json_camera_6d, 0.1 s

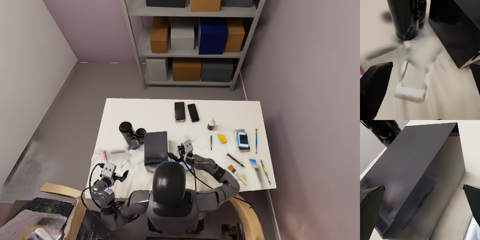R -33 161 1086, -76 -28 58, 65 -31 70, 81. L -300 241 1020, 31 -37 87, 93 31 -20, 82. Camera 1180, 0 -48 -88
{"right": {"position": [-0.033, 0.161, 1.086], "rotation": [0.009, -0.909, -0.416, 0.646, -0.312, 0.696], "gripper": 0.081}, "left": {"position": [-0.300, 0.241, 1.020], "rotation": [0.194, -0.875, -0.444, 0.930, 0.308, -0.200], "gripper": 0.082}}

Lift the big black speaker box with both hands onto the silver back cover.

{"right": {"position": [-0.038, 0.164, 1.087], "rotation": [0.016, -0.912, -0.410, 0.627, -0.310, 0.714], "gripper": 0.082}, "left": {"position": [-0.300, 0.241, 1.020], "rotation": [0.195, -0.875, -0.444, 0.930, 0.308, -0.199], "gripper": 0.082}}
